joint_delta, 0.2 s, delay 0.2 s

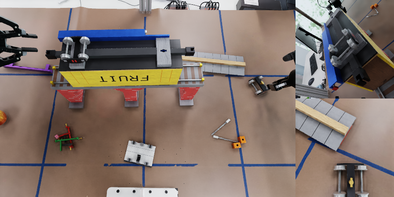R joints 56 -92 96 -50 118 29, 510 -544 87, 24 9 -97, 38 -92 1, 32. L joints -63 -101 -99 -172 -131 34, 528 306 347, 32 -77 -56, -66 24 -71, 36. Camera 188 -17 806, 35 -1 -94, -1 -100 1

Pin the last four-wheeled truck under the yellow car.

R480555409545486516500 L500500500500500500499
